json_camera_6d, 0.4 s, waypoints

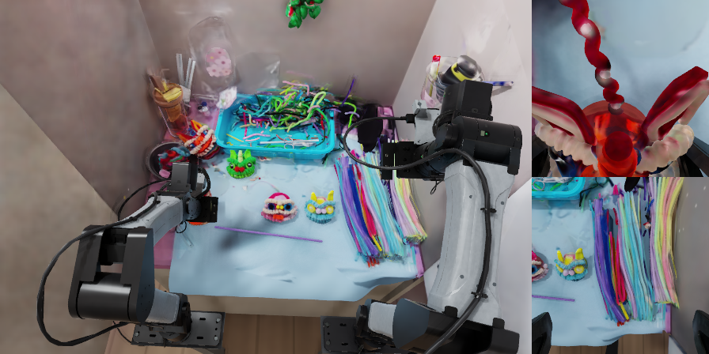R 284 -22 658, 1 8 100, 100 3 -2, 97. L -192 93 920, 0 15 99, 100 3 0, 84. Camera 860, -1 -54 -84
{"right": {"position": [0.284, -0.022, 0.658], "rotation": [0.028, -0.996, 0.084, 1.000, 0.027, -0.015], "gripper": 0.097}, "left": {"position": [-0.192, 0.093, 0.920], "rotation": [0.029, -0.989, 0.146, 1.000, 0.029, -0.003], "gripper": 0.084}}

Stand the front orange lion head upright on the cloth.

{"right": {"position": [0.284, -0.022, 0.658], "rotation": [0.028, -0.996, 0.085, 0.999, 0.027, -0.017], "gripper": 0.098}, "left": {"position": [-0.190, 0.091, 0.928], "rotation": [0.036, -0.993, 0.111, 0.999, 0.033, -0.028], "gripper": 0.080}}
